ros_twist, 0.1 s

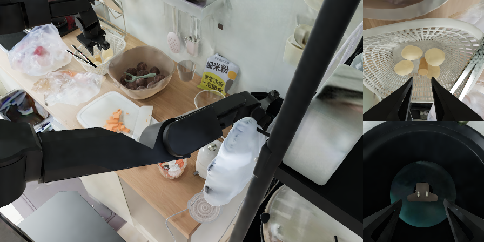R 687 -372 89, 44 -11 -89, -24 -97 0, 87. L 564 364 89, 7 9 -99, -100 0 -7, 38. Camera 13 -628 940, 47 42 -78, 67 -74 0

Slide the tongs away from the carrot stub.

right_twist: {linear: {x: 0.000, y: 0.000, z: 0.000}, angular: {x: 0.00, y: 0.00, z: 0.00}}
right_gripper: {position: 0.094}
left_twist: {linear: {x: 0.000, y: 0.000, z: 0.000}, angular: {x: 0.00, y: 0.00, z: 0.00}}
left_gripper: {position: 0.039}
